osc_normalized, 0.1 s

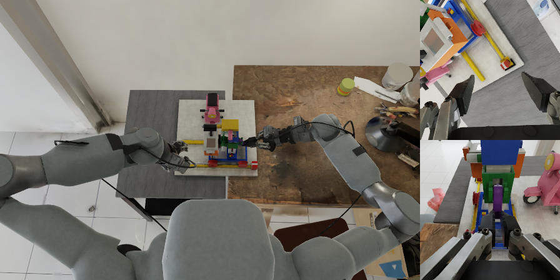R 464 -109 125, 2 87 -49, 100 -2 0, 11. L 386 125 175, 26 -19 -94, -78 53 -33, 65. Camera -7 4 1229, 40 2 -91, 1 -100 -1

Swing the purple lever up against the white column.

[0.000, 0.006, -0.005, 0.074, -0.001, 0.006, 1.00, 0.000, 0.000, 0.000, 0.000, 0.000, 0.000, -0.30]
